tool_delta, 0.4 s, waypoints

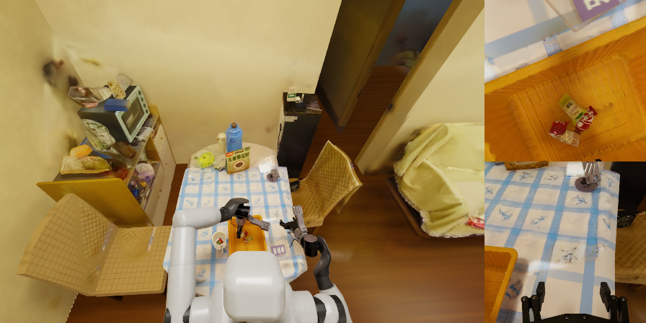R 274 1088 541, -18 59 78, 98 2 21, 71. L 3 1176 518, 0 100 1, -26 1 -97, 63. Camera 1254, 1 74 68, 100 -1 0

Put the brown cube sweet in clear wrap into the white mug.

R500500500500500500500 L510496507499500504501
